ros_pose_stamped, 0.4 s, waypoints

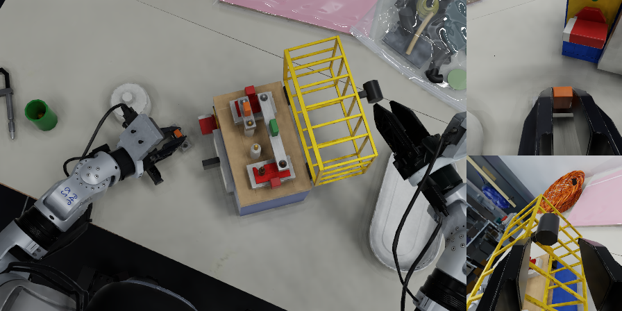R 412 -153 222, 63 77 -8, 56 -52 -64, 39. L 325 135 25, 77 -49 -42, -54 -84 1, 14. Camera 101 -53 940, 24 9 -97, 37 -93 0
right_pose: {position: {x: 0.4123, y: -0.1531, z: 0.2218}, orientation: {x: -0.731, y: -0.067, z: -0.477, w: 0.483}}
right_gripper: {position: 0.0388}
left_pose: {position: {x: 0.3249, y: 0.1350, z: 0.0251}, orientation: {x: 0.808, y: -0.233, z: 0.518, w: 0.154}}
left_gripper: {position: 0.0138}

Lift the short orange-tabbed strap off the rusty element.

right_pose: {position: {x: 0.4123, y: -0.1529, z: 0.2219}, orientation: {x: -0.731, y: -0.067, z: -0.477, w: 0.483}}
right_gripper: {position: 0.0397}
left_pose: {position: {x: 0.3234, y: 0.1341, z: 0.0247}, orientation: {x: 0.808, y: -0.234, z: 0.517, w: 0.156}}
left_gripper: {position: 0.0289}
